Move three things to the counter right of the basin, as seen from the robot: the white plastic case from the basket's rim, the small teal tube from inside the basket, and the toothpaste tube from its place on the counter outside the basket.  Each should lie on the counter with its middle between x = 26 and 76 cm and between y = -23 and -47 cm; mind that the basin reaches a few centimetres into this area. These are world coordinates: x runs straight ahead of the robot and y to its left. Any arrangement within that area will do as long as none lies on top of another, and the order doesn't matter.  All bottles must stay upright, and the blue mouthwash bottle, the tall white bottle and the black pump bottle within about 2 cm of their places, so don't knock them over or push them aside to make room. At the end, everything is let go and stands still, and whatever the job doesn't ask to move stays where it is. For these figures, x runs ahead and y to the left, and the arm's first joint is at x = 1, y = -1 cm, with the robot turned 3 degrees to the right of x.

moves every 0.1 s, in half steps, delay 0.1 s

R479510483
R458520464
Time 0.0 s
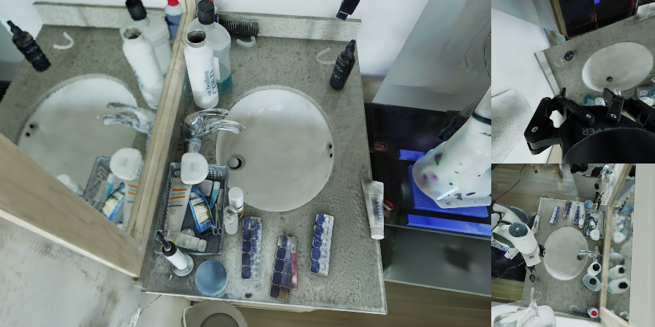C562 R555613408494597525463521410088e670550344

R421536434500498500500
R392550413
R375560400496496502500
R367564398494494502500
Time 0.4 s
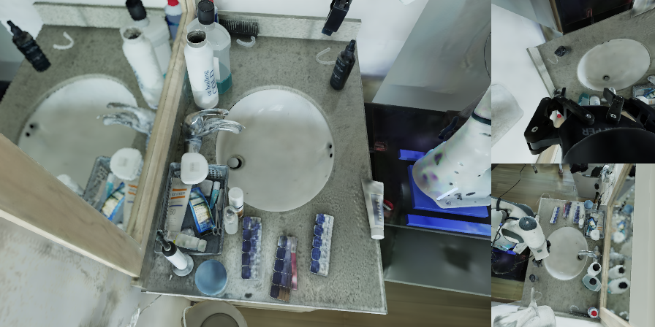C562 R545618398493596526465522409088e664548345

R365560400494490502500
R362556401492488502500
R360554401492486502500
R360554401490484502500
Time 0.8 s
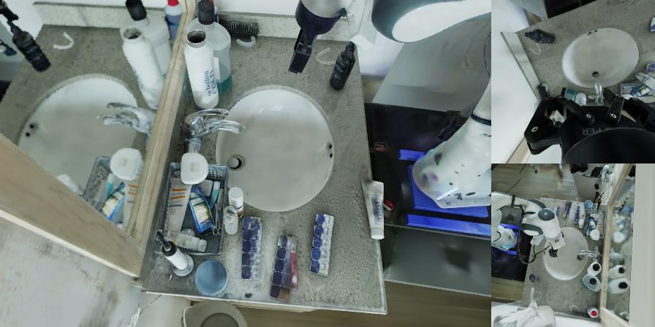C562 R526628382490597524472521406088e650546348

R359556399490482502500
R359558399490480502500
R357558397490478502500
R357560397490478502500
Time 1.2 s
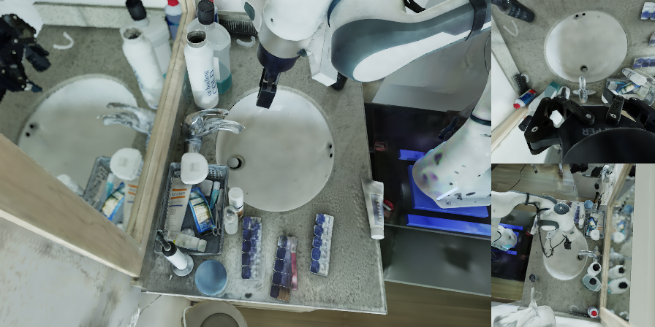C562 R510636369487597521481518403088e636545350

R357562397490478502500
R355566399490478500500
R360570407490478500500
R364572414492478500500
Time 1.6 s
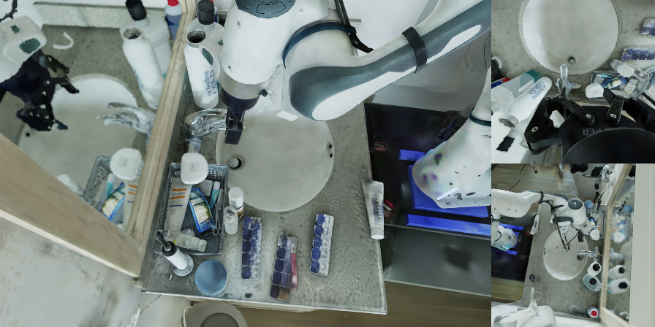C562 R490648351484598515494514401088e615550350

R379574432492480502500
R394574449494484502500
R419568472498488502500
R440562489500492502500
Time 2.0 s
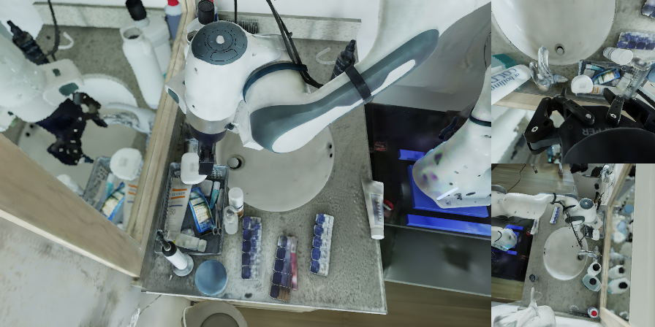C562 R475660340483598509502509400088e599557350

R458536498
R472514503
R478496505
R482488505
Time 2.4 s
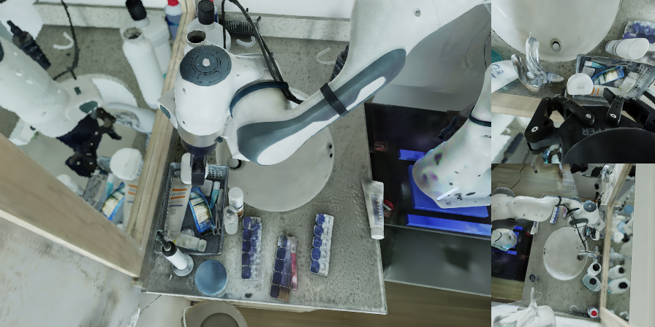C562 R471668338483598508504508400088e593562350

R484488505
R488490505
R490494504
R494498504
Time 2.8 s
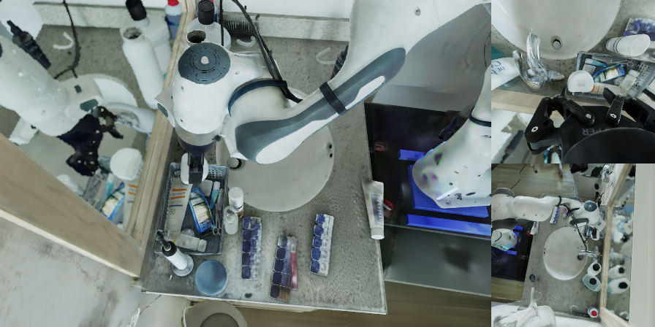C562 R470666338482598508504509401088e593562350

hold
hold
hold
hold
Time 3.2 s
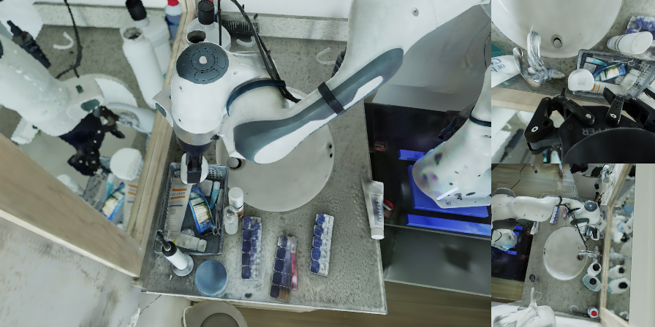C562 R469666339481598508505509401088e592562350

hold
hold
hold
hold
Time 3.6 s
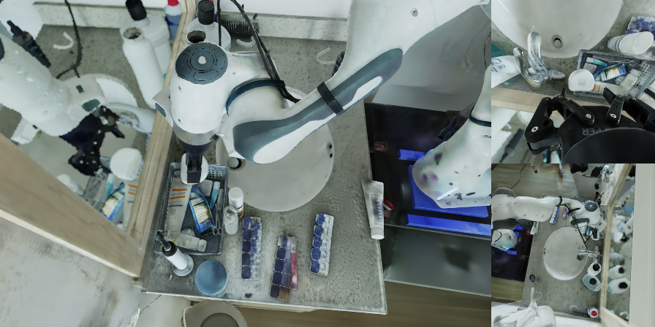C562 R469667339482598509505510401088e592562350

hold
R500520504500502500500
R496540508500504500500
R494556508
R488564505
R484560503498506502500
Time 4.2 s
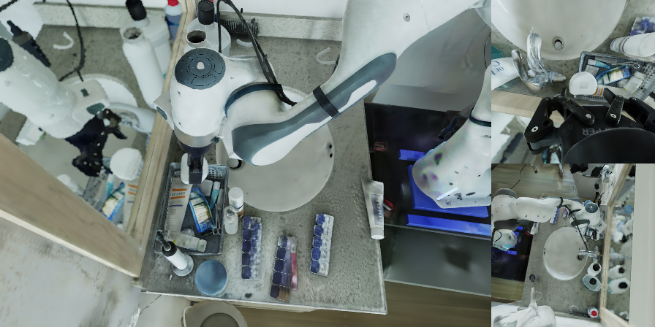C562 R469671340484598509505510401088e590564350

R482554501498506504500
R482540499498506504500
R482530497498504506500
R484518495498504506500
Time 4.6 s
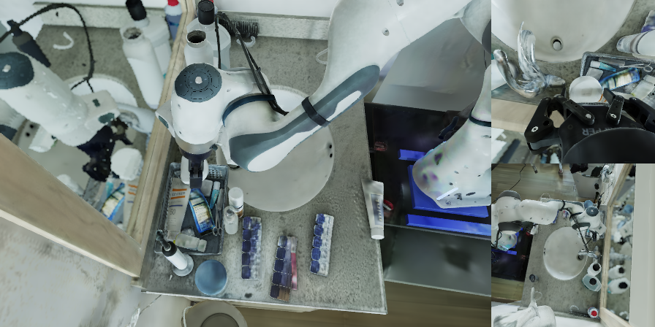C562 R468679341485598509505510401088e587567351

R486510495500504506500
R490504498500504506500
R490504498500504506500
R490504498498504504460
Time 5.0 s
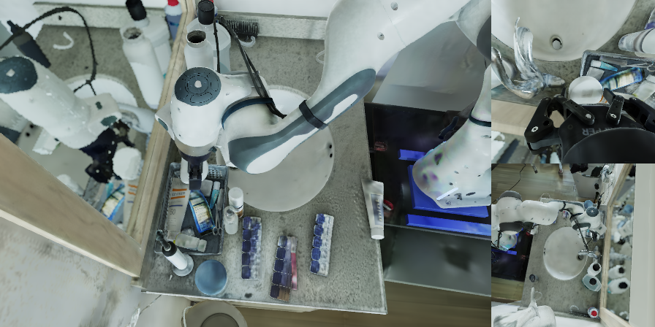C562 R468680341484598509505510401088e586568351

R492506498498504504460
R492506498498504504460
R496506498498502502460
R496506500500502502460
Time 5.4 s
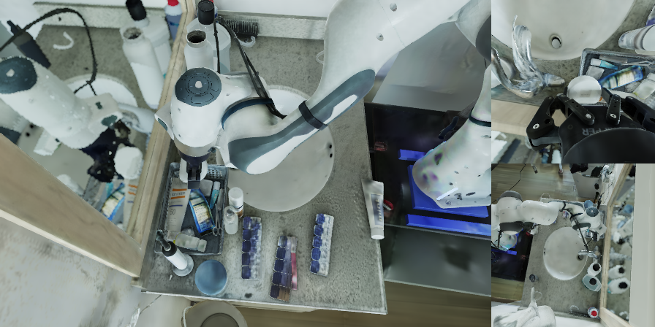C562 R467680341483598509504510401080e586568351

R498506500500502502460
R500506500
R502506500
R504506500
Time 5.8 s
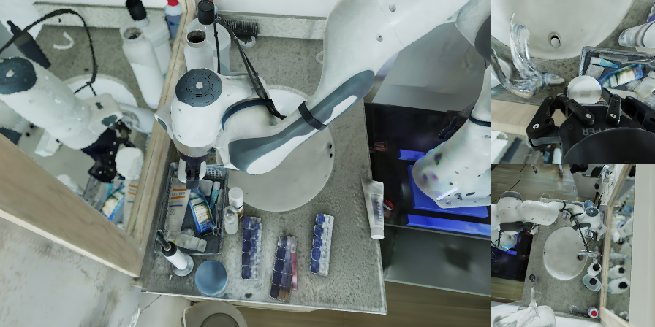C562 R466680341482598509503510401080e586568351

R504506500
R504506500
R504504500
R504504500
R504504500
R504504500
R504504500
R504504500
R510480498
R514456499
R532422505
R549390514498500498490
R582358536496502498490
R608340553492502498490
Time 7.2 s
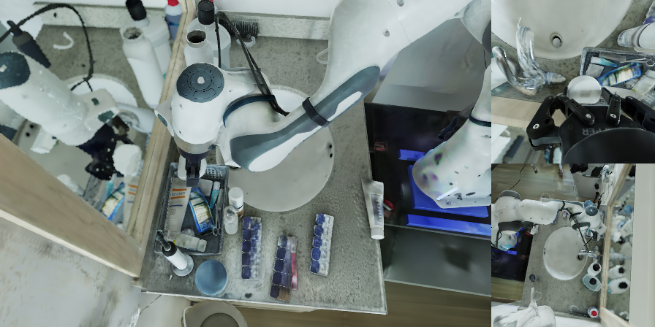C562 R467678341481598510502510401080e587567351

R631338570490502498490
R642342579490500498490
R644368593490500498490
R639392603490498498490
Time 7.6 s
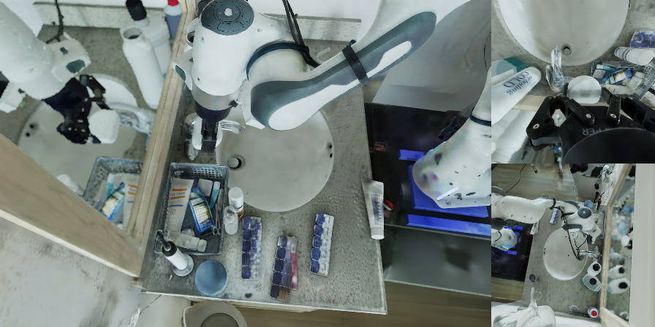C562 R477658352481598508499508400080e603556353

R627430620490498498490
R614458633488498499490
R600482641488500499490
R587496644488498499490
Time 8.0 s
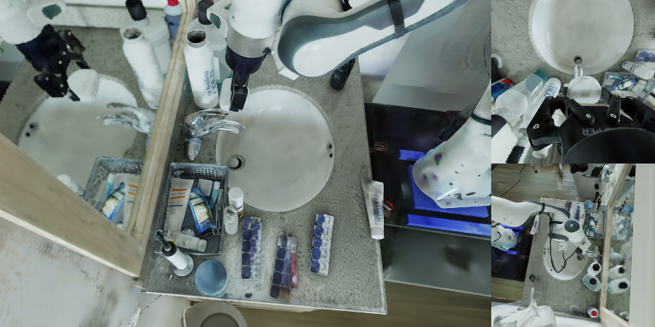C562 R493648372483598506497505400080e619549354

R575500642490498502490
R568500641490498504490
R554504639490498506490
R544510636490498508490
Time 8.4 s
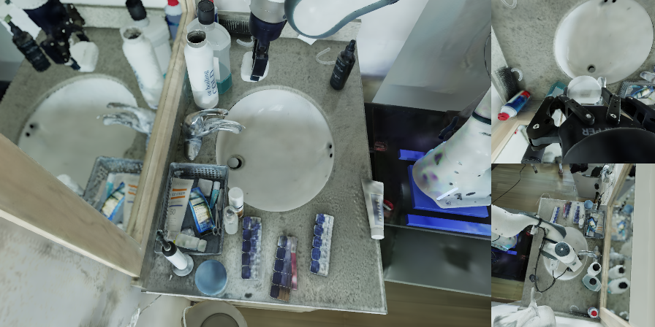C562 R507652401485599503494502400080e622548359

R514532629488498507490
R490552624488498507490
R461562610488498505490
R441566601490498506490
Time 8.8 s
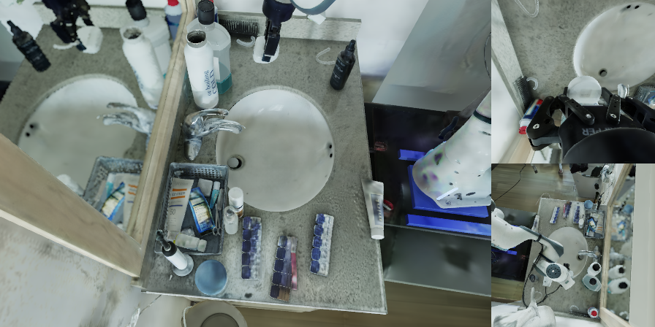C562 R514660422485599499492498400080e619550365

R438568575492496506490
R441570553494496508490
R453574528494496508490
R461576512494496508490
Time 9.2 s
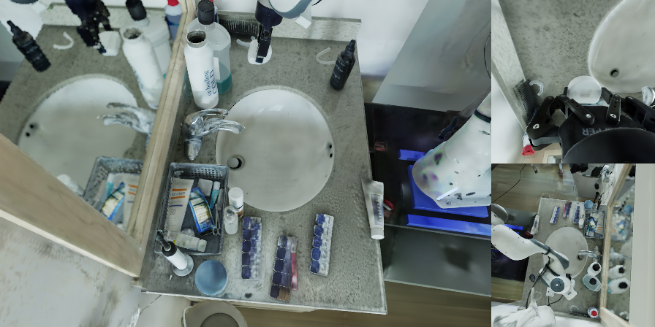C562 R510674434485599497491496401080e607557373

R468570505494496508490
R470564501496496508490
R472552501496496508490
R472542501496496510490
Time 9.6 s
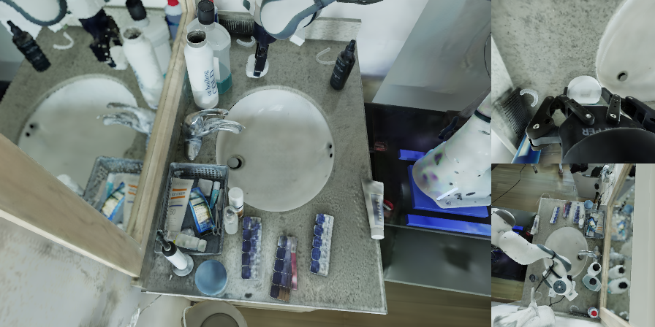C562 R510690435486599497491495401080e600563377

R472526501496496510490
R474512501496496510490
R476504499496496508490
R478504499496496508490
